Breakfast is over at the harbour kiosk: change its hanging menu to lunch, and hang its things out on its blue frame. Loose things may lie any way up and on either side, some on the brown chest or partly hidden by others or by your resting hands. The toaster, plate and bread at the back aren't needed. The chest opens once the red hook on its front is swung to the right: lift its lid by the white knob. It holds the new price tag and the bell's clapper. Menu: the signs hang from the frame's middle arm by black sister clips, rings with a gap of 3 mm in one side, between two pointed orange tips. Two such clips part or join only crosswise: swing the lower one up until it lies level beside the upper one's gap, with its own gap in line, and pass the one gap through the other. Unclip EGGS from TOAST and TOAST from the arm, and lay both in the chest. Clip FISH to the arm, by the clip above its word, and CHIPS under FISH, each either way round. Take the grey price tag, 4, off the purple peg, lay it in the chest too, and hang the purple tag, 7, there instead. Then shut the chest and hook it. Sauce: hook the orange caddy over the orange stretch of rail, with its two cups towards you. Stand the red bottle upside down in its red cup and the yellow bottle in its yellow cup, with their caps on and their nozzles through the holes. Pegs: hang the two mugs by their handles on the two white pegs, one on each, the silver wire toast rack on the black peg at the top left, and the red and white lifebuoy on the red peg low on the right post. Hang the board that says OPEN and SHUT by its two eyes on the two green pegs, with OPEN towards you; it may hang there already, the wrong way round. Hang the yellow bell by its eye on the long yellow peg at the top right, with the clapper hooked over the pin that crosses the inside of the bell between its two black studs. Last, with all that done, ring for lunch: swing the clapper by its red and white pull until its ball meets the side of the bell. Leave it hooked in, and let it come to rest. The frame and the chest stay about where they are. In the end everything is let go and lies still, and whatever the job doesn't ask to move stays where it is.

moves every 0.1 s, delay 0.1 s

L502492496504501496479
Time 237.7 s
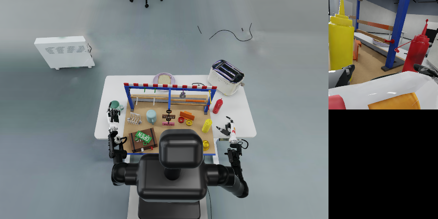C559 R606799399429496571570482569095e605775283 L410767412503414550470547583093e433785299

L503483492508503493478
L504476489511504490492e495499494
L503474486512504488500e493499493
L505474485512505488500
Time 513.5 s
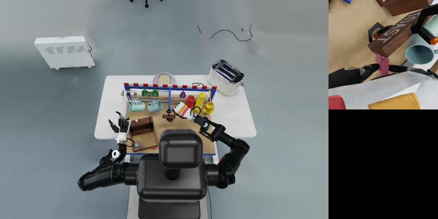C559 R518783408453587515425451544012e607748335 L419754385436434539549504587062e397760289

R495493504502488486492
R495494504501490489492
R496495503500492492492
R499497502500496495492
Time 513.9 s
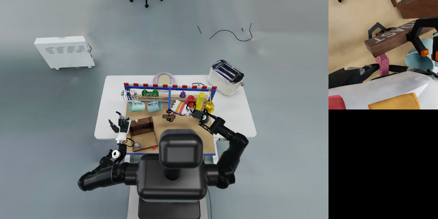C559 R516781409465593510412464531012e604741340 L419754385436434539549504587062e397760289

R500498502
hold
hold
hold
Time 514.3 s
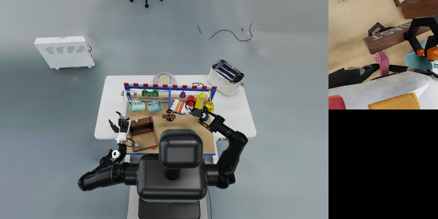C559 R516780409467594510411465530012e603740342 L419754385436434539549504587062e397760289

hold
R500501499501498499492
R500502498501495498492
R500501498501495497492
R500500498501495497492
R499500499501497498492
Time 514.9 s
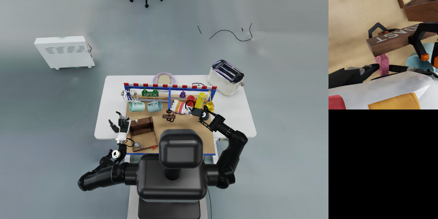C559 R516781409469595509408468525012e603739342 L419754385436434539549504587062e397760289

Re499494502
hold
hold
hold
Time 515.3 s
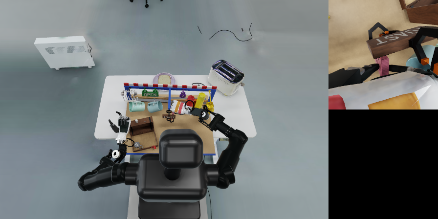C559 R516781408471595509408469523012e602737343 L419754385436434539549504587062e397760289

hold
hold
hold
hold
hold
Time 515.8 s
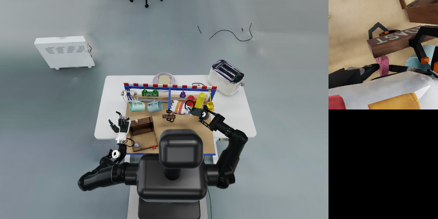C559 R516781408471595509408469523012e603737343 L419754385436434539549504587062e397760289

hold
R502499500499499500492
R505500500
R507500500
R506500500
R505500499
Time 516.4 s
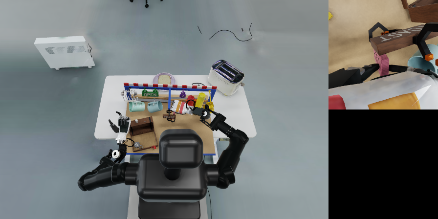C559 R519781409471595508407470522012e604736342 L419754385436434539549504587062e397760289

R506500498
R506501498
R505501498
R503500499
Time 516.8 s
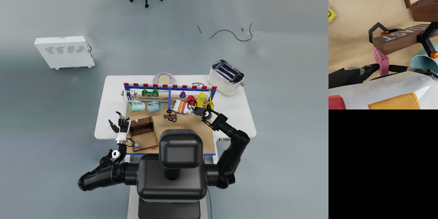C559 R521781409471595508407470523012e605736341 L419754385436434539549504587062e397760289

hold
hold
hold
R499499499499497503492
R499499500499493506492
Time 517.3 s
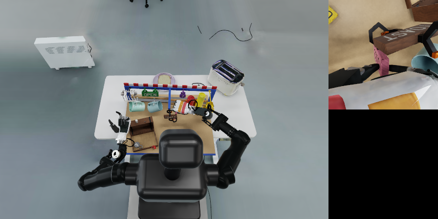C559 R521780408469595507407468520012e605736341 L419754385436434539549504587062e397760289

R500501502500496504492
R501503501
R499502500
R499502500
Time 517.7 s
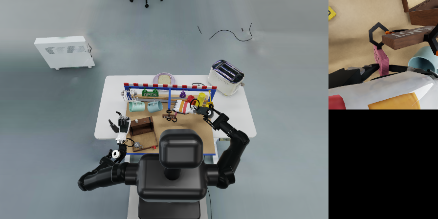C559 R521781408465594506408465517012e605737341 L419754385436434539549504587062e397760289

hold
Re500494502
Re500493502
R501499501
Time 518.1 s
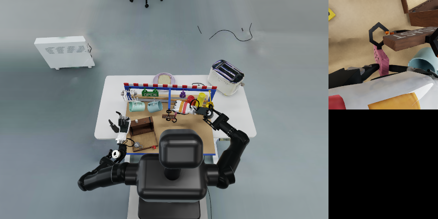C559 R521781408465593505408465517012e605737342 L419754385436434539549504587062e397760289

R500498500
R500498500
R500498499
R500497499
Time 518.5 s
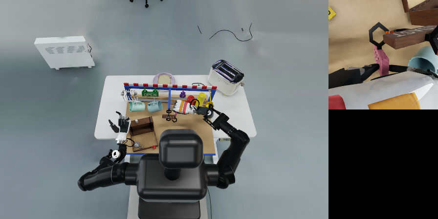C559 R521781409465594506408465517012e605736342 L419754385436434539549504587062e397760289

R499498499
R499497500
R499498499
R499498499
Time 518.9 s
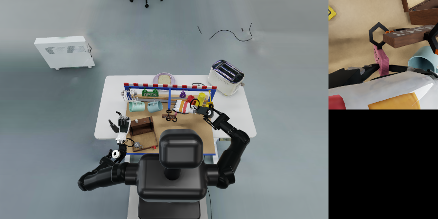C559 R521780409465594506408465517012e605735342 L419754385436434539549504587062e397760289

R499500499
hold
R499501499e499493502
R499502499e499493502
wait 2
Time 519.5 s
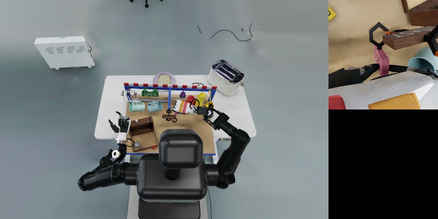C559 R521781408465594506408465517012e605734342 L419754385436434539549504587062e397760289

hold
hold
hold
hold
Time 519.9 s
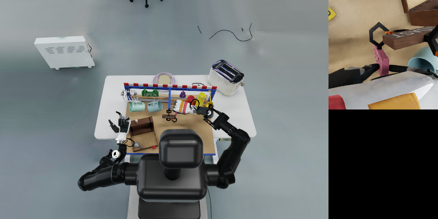C559 R521781408465594506408465517012e605734342 L419754385436434539549504587062e397760289

hold
R507501493496501502493
R515501485493502505493
R513503475489503507493
R507503469486504509493
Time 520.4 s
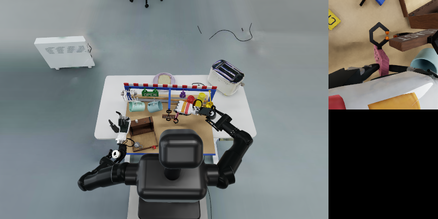C559 R525780405461592500410461522012e608734339 L419754385436434539549504587062e397760289

R504502469484505509493 Le505507493
R504502471484506509493 Le506508492
R502500473484506509493 L498500499
R501500473484505508493
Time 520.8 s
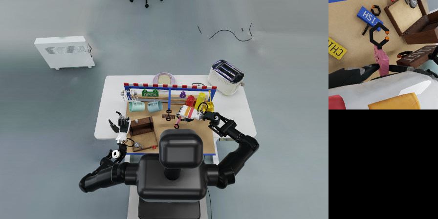C559 R526780393448584484419457538012e615735332 L419754385436434539549504587063e399761287

R501499476484505508493 L507496496504500505500
R500499477484505508493 L514493491507500509500
R500498479484505508493 L517493488509500512500e513514490
R499497479483505508493 L521492486510501514500e515515489
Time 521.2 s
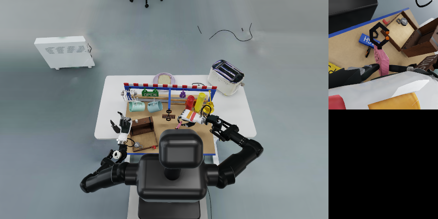C559 R527778383435569469429459557012e619735327 L425750382446423533549502587063e401764286

R498496481483505508493 L521492487510500514500
R498496482483504508493 L521491487511500515500
R498495483483504508493 L521491488511500515500
R497495484483504507493 L521491489510500515500
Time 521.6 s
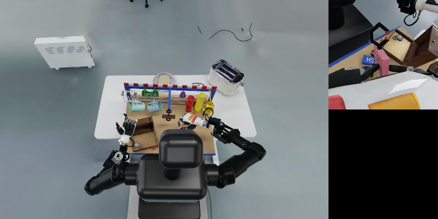C559 R526776376425551458438467572012e621736323 L436746376466408520551499586063e405768284

R497494484483504507493 L522491489511501515500
R497494485484504508493 L522491490511501515500e511509498
R497493486484503508493 L522490492511500515500e510509498
R496493486483502508493 L522491492510499515500
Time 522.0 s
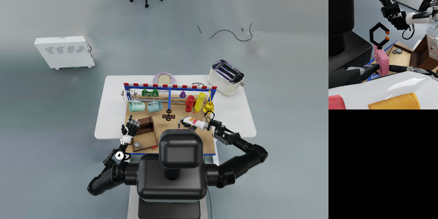C559 R525773371418534454445478581012e623736321 L445742371486401506554497584063e407770285

R496492488483502508493 L522491493510500515500
R497493488483502508493 L522490493511500515500
R497492488483502508493e502507493 L523491494511500516500
R496492489483502508493e501507494 L523491494511500516500
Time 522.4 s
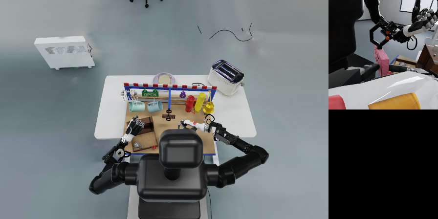C559 R524769367414512451450493586012e624736319 L456739367509401490557496582063e408772287

R496491489483501509493 L523491495511500516500
R496491489484501510493 L523491496511500515500
R496491490484501510493 L523491497511500515500
R496491490483500510493 L523492497511500516500
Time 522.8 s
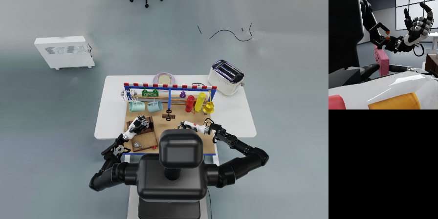C559 R523765364412488454453508588011e624738317 L467735364530408473559496580063e408771291

R497491491484499510493 L523492498512500516500
R497491491484499510493 L523492499512500515500
R498492493484500510493 L523492499512500515500
R497491493484499511493 L523493499512500515500
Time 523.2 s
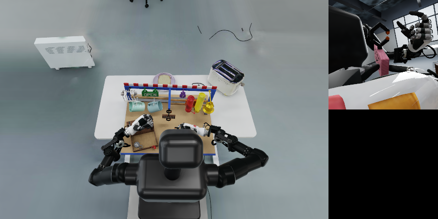C559 R522760361416462461450524583011e624740316 L479732362551426456563497578063e406769299

R497491493485499512493 L522493501512500515500
R498492494485499512493 L522494502512500515500
R499491495485499513493 L522495502512501515500
R499491495486499513493 L523495502512501514500
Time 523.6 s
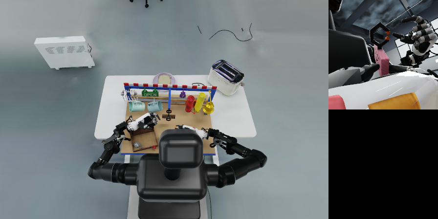C559 R521757359424443469445532577011e623743316 L488731361563445445565499576063e405767307

R500491496486499514493 L523495504513500514500
R500491497487499514493 L522495504513500514500
R500491498487499514493 L522495505513501514500
R501491498488499515493 L523495506513501514500
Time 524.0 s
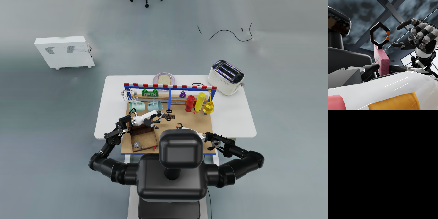C559 R521752358439422484436535569011e621748316 L499730362571475434568500573063e406761320

R501492499489499516493e492520496 L523496507513501514500
R501493500488499516493 L523497507513501514500
R502493500489499517493 L523497508513501513500
R502493501491500516493 L521496507512502512500
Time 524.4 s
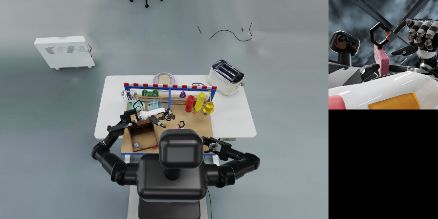C559 R522749358457410495429531563011e619754315 L507731364571500430570502571063e409755331

R501497501494500510493 L513496506507501507500
R501497501495500509493 L511497506506500505500
R502496502494500510493 L512499507507500506500
R501496502494500510493 L512497506506500505500
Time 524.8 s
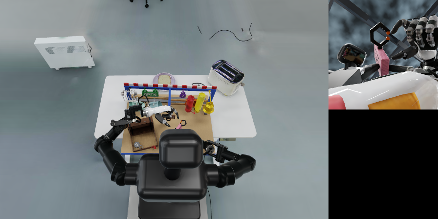C559 R523747359471404504424525560011e615759315 L513731365568518429572503569063e413749339

R501498501496500507493 L508497505504500503500
R501498501497500507493 L507498504503500503500
R502498503497501508493 L507498505503499503500
R502497503496501509493e490515494 L507497505504499503500
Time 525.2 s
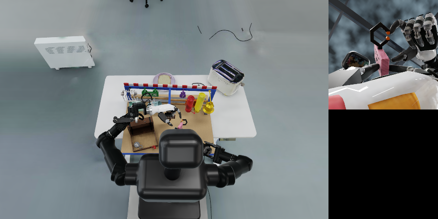C559 R523746360483402510422519559011e612763314 L516731366565528429573504568063e416745343

R502498502497501507493e492513493 L506497505503500502500
R501498502497500508493 L504497503e500493503
R502498503496500509493 L502497503e497495500
R501499502497501505493 L500497503
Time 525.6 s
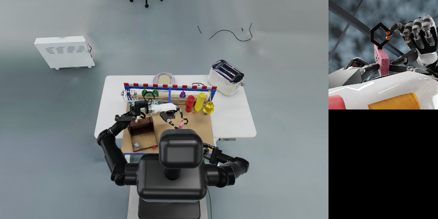C559 R523745361493401514420514559011e609767313 L518731367563532429573505568063e417743345

L501497503
L501497503
L501496502
L501497502
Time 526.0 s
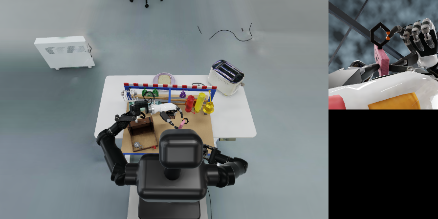C559 R524745362495401516421513559011e608768313 L518731367564532430573504568063e417742345

hold
hold
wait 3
L504502496500499499500
L507504492
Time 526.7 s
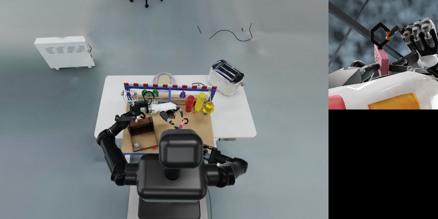C559 R524745361496401516420513559011e608768312 L519730367565531431572503569063e417743345

L505504492
L505504494499500500500
L506503494
L506503493
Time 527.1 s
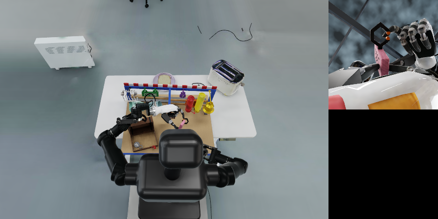C559 R524745361496401516420513559011e608768312 L521732365566530431572503570063e418745345

L504503495500500500500
L504503495
L504503494499499500500
L505503494
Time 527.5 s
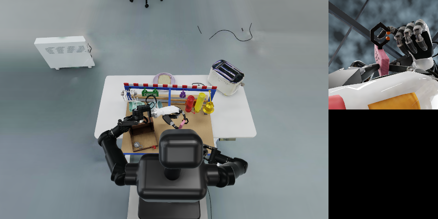C559 R524745361496401516420513559011e608768312 L523732363567530432571503571063e418745345

L503503495e497496500
L502502497e496494500
hold
hold
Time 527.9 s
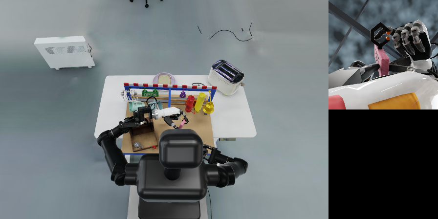C559 R524745361496401516420513559011e608768312 L524733362567529432571504571063e418745345

hold
hold
L500500500500500500460
L500500500500500500460
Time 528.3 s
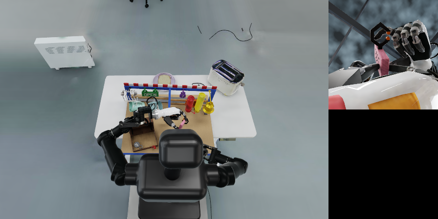C559 R524745361496401516420513559011e608768312 L524733362567529431571504571053e418744345

L500500500500500500462
L500500500500500500469
L500500500500500500469
L500500500500500500469
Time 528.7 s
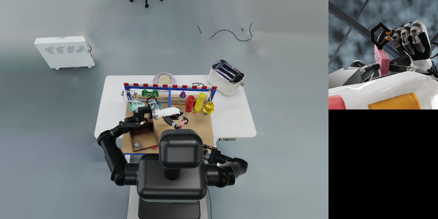C559 R524745361496401516421513559011e608768312 L524733362567529431571504571037e418744345

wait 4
R500500500500500500531
R500500500500500500531
R500500500500500500518
R500500500500500500505
hold
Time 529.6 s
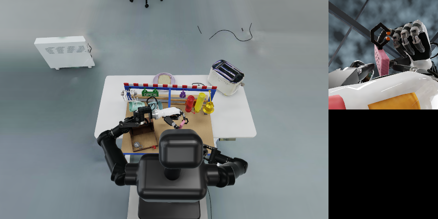C559 R524745361496401516421513559030e608768312 L524733362567529431571504571037e418744345

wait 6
R500507499
R500512498
R501515499
R501512499
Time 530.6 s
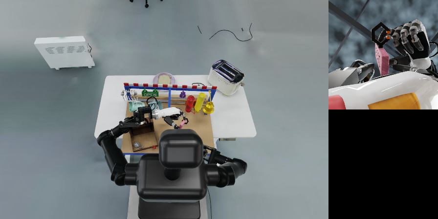C559 R524748361496401516420512559031e607770312 L524733362567529431571504571037e418744345

R500508499
R499507499
R500508499e494507494
R500509499e494507493
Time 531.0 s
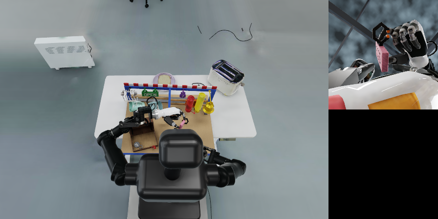C559 R524751360496401516420513559031e606771310 L524733362567529431571504571037e418744345

R501509500
R500507499
R499504499
R500502500
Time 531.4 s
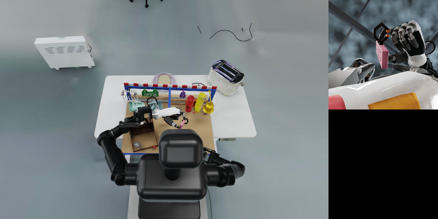C559 R524753360496401516420513559031e605773309 L524733362567529431571504571037e418744345

hold
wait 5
R508503502500505499500
R516506504500510497500
R525507506499515496500
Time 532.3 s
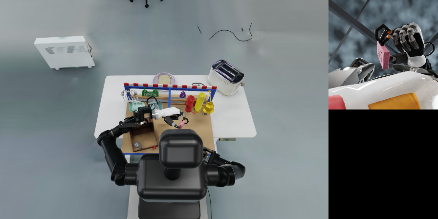C559 R527755361495401516425514565031e606773305 L524733362567529431571504571037e418744345

R531505507499518496500
R534504507499519497500 L493509501504501503490
R535503507499519498500 L486518502507501507490
R534501507499518498500 L482526503508501510490e486493493
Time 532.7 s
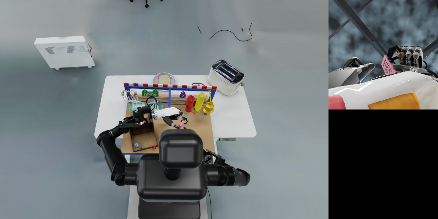C559 R541756364495402518446518582031e609772295 L521736362565536433571503570037e416744344

R533500507499518497500 L480529503510502512490
R522500504499512498500e497502477 L486521502507502509490
R522499504499511499500e494504476 L486520501507501508490
R529498507499515499500 L481526502509502511490
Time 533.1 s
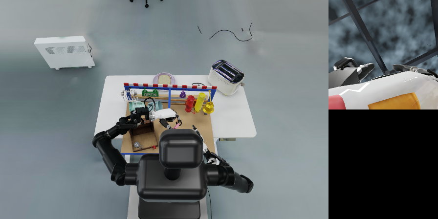C559 R552756366495402520464520591031e610771287 L514746364557553437572504569037e411742341

R522498505499512499500 L485521501506501508490
R522498504500512499500 L486521501507501508490
R529497507500515498500e490504479 L482527502509502511490
R522498505499512498500e487506480 L485521501506502508490
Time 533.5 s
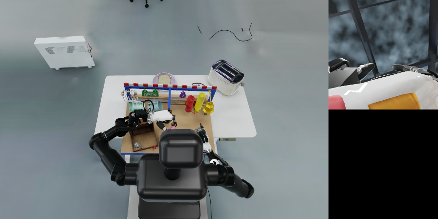C559 R563755369496402521483521596031e609771280 L507756365547568444573506568037e408740338

R523498505499512499500 L485520501506501508490
R528497507499515498500 L481527502509501511490
R522497505500512499500 L486521500507501508490e491491494
R521498505500511499500e483508487 L486521500506502508490e492491494
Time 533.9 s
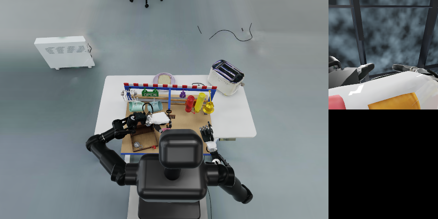C559 R571755372498403523499523597031e606772275 L502763365539578450573507568037e405739336

R528498507499515498500e479510486 L481526503509502511490
R524499505499513498500 L485520501506501508490
R522498505500512498500 L486521500507501508490
R527498507500515498500 L482527502510502511490
